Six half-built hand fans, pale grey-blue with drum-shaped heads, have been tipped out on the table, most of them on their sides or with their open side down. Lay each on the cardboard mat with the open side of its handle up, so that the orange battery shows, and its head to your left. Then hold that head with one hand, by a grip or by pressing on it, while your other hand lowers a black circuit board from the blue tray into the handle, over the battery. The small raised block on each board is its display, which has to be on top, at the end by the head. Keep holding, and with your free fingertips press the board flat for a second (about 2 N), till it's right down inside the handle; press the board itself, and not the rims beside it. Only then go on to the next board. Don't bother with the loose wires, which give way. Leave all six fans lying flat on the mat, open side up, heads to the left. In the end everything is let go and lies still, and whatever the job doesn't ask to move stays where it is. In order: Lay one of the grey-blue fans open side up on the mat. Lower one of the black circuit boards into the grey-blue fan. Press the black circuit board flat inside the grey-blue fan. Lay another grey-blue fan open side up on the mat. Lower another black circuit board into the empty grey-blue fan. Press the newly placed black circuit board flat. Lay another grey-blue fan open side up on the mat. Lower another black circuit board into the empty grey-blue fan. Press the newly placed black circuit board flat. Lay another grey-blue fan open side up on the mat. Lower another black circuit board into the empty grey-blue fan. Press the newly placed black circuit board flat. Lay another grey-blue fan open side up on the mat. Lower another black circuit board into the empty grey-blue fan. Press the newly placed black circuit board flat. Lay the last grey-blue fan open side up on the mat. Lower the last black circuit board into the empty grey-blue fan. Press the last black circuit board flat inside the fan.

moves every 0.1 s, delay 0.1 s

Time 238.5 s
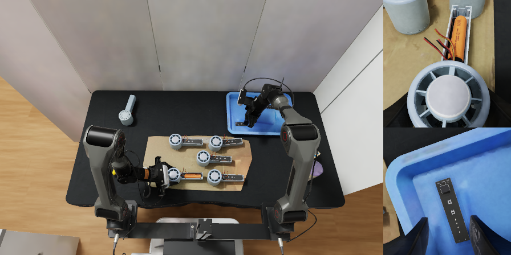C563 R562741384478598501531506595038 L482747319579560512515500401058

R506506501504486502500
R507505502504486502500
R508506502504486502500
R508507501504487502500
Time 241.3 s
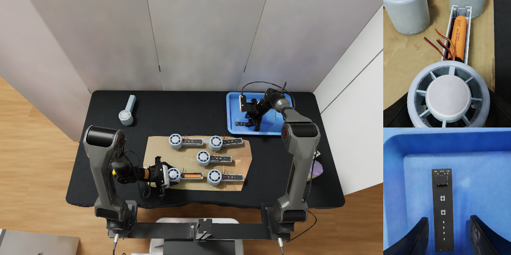C563 R566749386474597502503499600038 L482747319579560512515500401058

R499507496
R499507496
R499506496
R499504495
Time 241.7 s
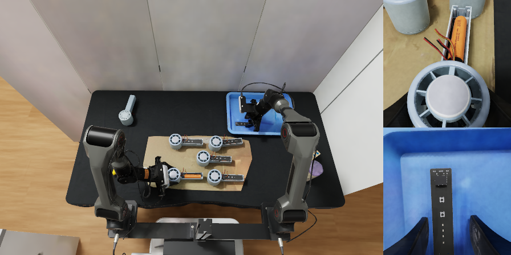C563 R566751387474597502503499600038 L482747319579560512515500401058

R499503495
R499503495
R499502496
R499502496
R499502496
R499501497
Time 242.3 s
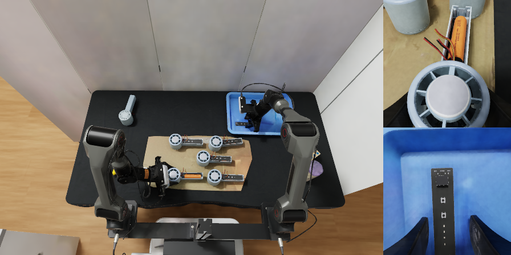C563 R566752386474597502503499600038 L482747319579560512515500401058

hold
hold
hold
R500499500500500501476
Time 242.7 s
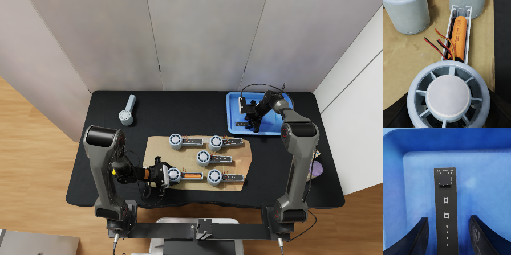C563 R566752385474597501503500600038 L482747319579560512515500401058

R500499500500500501476
R500500500500500501487
R500500500500500500495
R501500500500500500495
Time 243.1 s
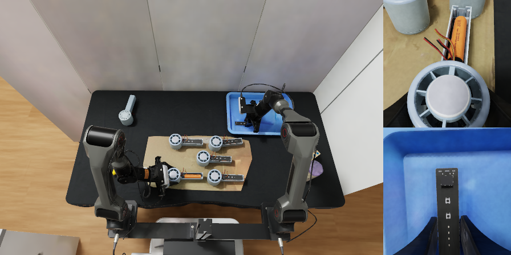C563 R565752386473596501503500600020 L482747319579560512515500401058

R501500500500500500495
R501498500500500500505
R501495500
R497486497
R493477494
R479467484501500500500
R467462474502500499500
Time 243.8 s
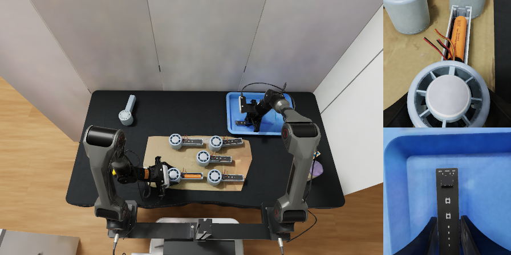C563 R565749385473596502503499600020 L482747319579560512515500401058

R462467468
R464473469
R469477472
R480484482
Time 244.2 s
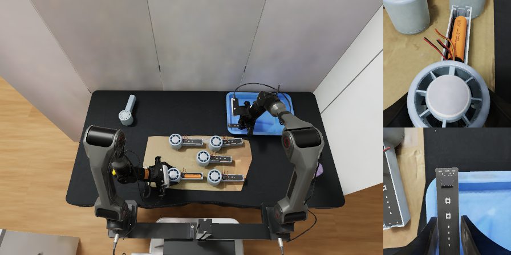C563 R553739375474596502502499600020 L482747319579560512515500401058

R480485481502501500500
R478485477
R474483472
R480486480
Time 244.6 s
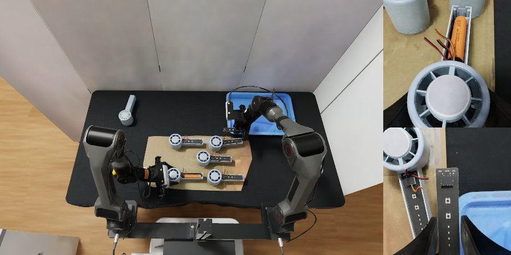C563 R546734367474596502503499600020 L482747319579560512515500401058

R480487479
R479488475
R475488470502500500500
R480490478
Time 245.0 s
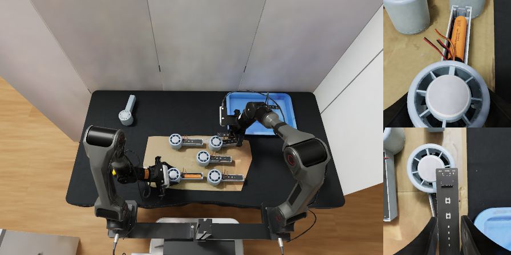C563 R539731359474597502503498600020 L482747319579560512515500401058

R480492478
R478493475501500500500
R474493469
R481494477
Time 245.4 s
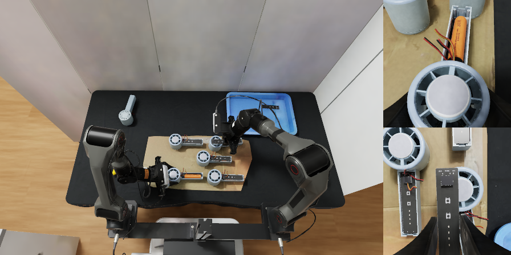C563 R533729351474596502503498600020 L482747319579560512515500401058

R480497478501499501500
R477499476
R472500471501499501500
R479499479
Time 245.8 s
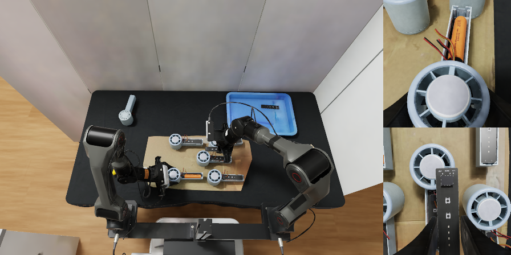C563 R525729341474596501501499600020 L482747319579560512515500401058

R478501480500500500500
R474504479
R469507475500499500500
R477507481
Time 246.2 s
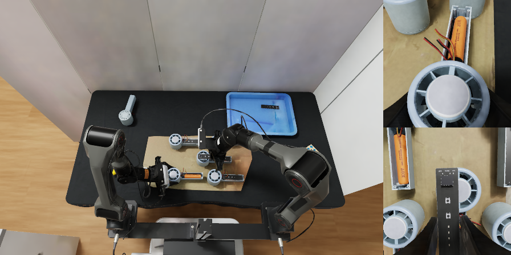C563 R517730333473596500501500600020 L482747319579560512515500401058

R480511483
R480512484
R479513484
R481512486
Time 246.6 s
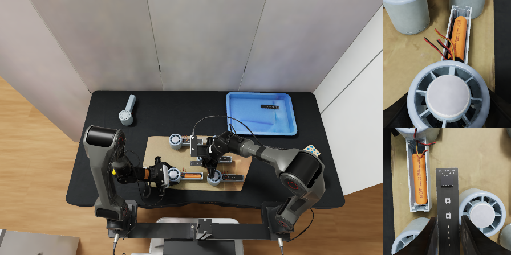C563 R510733327473596500500501600020 L482747319579560512515500401058

R485510489500499499500
R490507493
R491505495
R490504497
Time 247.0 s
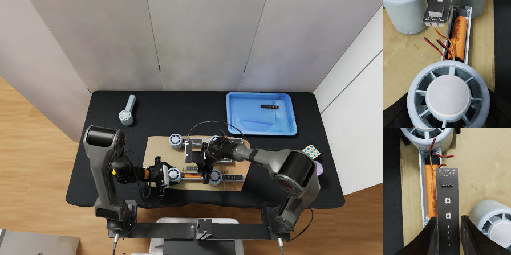C563 R506736323475597498500502600020 L482747319579560512515500401058

R489504497
R489503498
R489503498
R489502498
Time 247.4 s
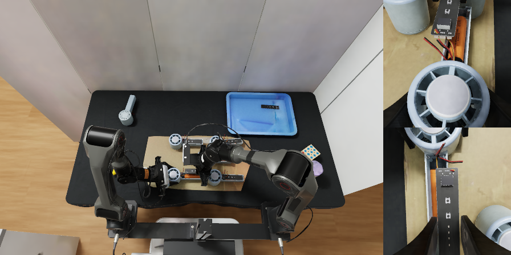C563 R504738321475597498500502600020 L482747319579560512515500401058

R490501499
R492500501
R494499502
R495498503
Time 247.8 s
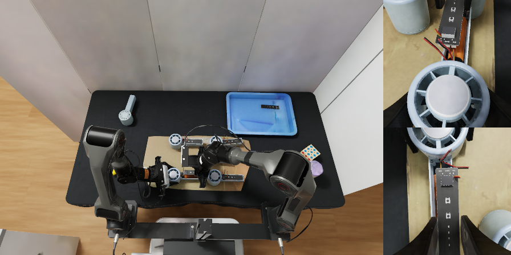C563 R503739320475597498500502600020 L482747319579560512515500401058

R495498503
R495498503
R496499502
R497500501
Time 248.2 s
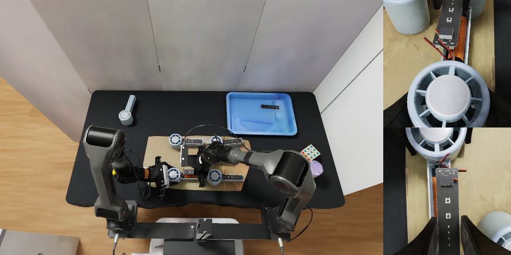C563 R502738320475597499500501600020 L482747319579560512515500401058

hold
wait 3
R499502498
R499505496
R498506494501500499500
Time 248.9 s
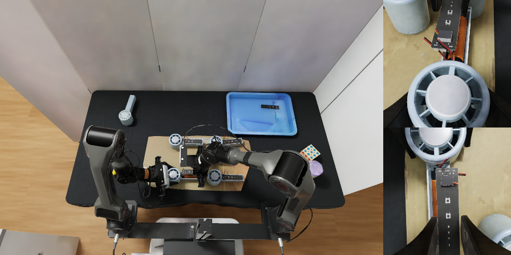C563 R501739320474597500499500600020 L482747319579560512515500401058

R499507493
R501509493
R501510494
R502509496
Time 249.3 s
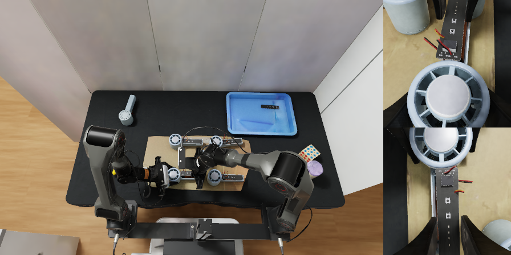C563 R500740319474597501499499600020 L482747319579560512515500401058

R502506497
R502504498
R502503498
R502503498
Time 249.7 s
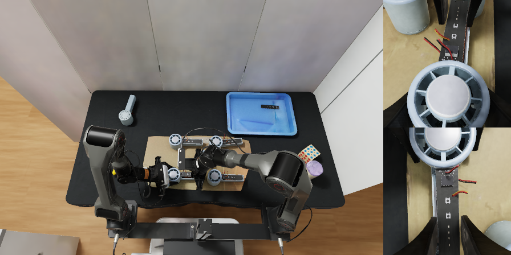C563 R500741319475597501499499600020 L482747319579560512515500401058

R502502498
R502502498
R502501499
hold
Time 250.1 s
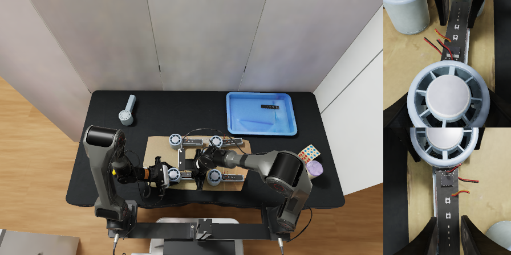C563 R500742319475597501499499600020 L482747319579560512515500401058

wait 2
R501501499500502499500
R501501498
R501501498
hold
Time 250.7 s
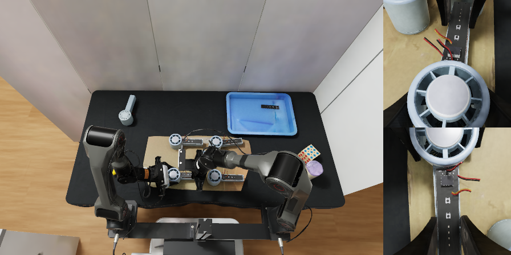C563 R500742318476597501501500600020 L482747319579560512515500401058

hold
hold
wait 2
R500499501501500500514
R499499500500500500511
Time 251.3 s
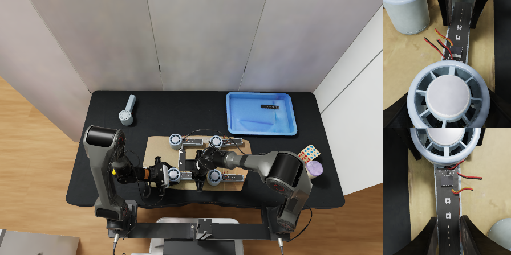C563 R500742318476597501501499600022 L482747319579560512515500401058

R499499500500500500506
R499499500
hold
hold
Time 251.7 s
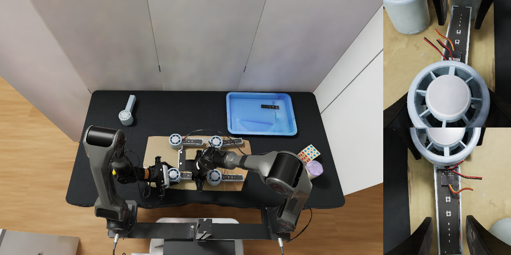C563 R501742318477597501501499600030 L482747319579560512515500401058

R500498500
R500497500
R500495500
R500492500
R500492500
R499493500
R499494501
R499494501
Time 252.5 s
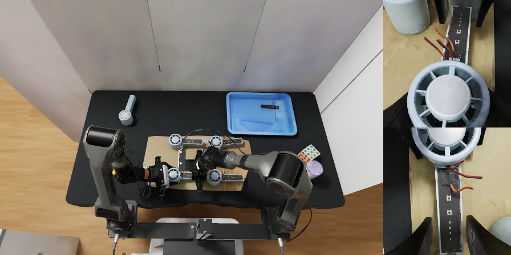C563 R501742318477597501501500600030 L482747319579560512515500401058

R499494501
R500495501
R500496501501500500470
R500498500500500500470
R500499500500500500484
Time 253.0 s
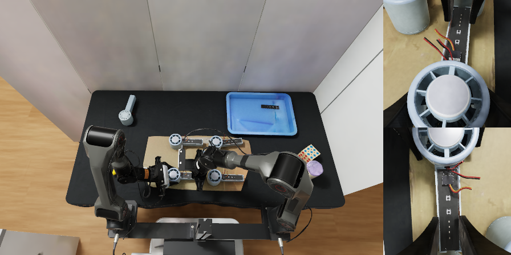C563 R500741318477597501501499600008 L482747319579560512515500401058

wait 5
R500503500
R500505500
R500506500
R500506500
R500506500
R500506500
